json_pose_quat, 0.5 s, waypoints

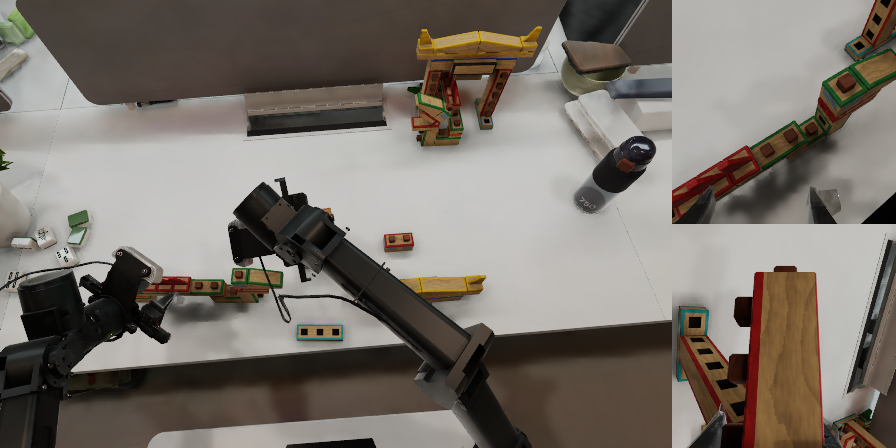R 396 35 215, 56 8 -82, 81 13 57, 43. L 293 266 209, 60 -38 -70, -59 -80 -7, 43. Camera 39 -28 903, 46 -1 -89, -7 -100 -2
{"right": {"position": [0.396, 0.035, 0.215], "rotation": [0.200, 0.619, 0.726, 0.222], "gripper": 0.043}, "left": {"position": [0.293, 0.266, 0.209], "rotation": [0.088, 0.871, -0.302, 0.377], "gripper": 0.043}}

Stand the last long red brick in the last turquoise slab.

{"right": {"position": [0.284, 0.017, 0.208], "rotation": [0.354, 0.217, 0.908, 0.060], "gripper": 0.031}, "left": {"rotation": [0.088, 0.871, -0.303, 0.377], "gripper": 0.045}}
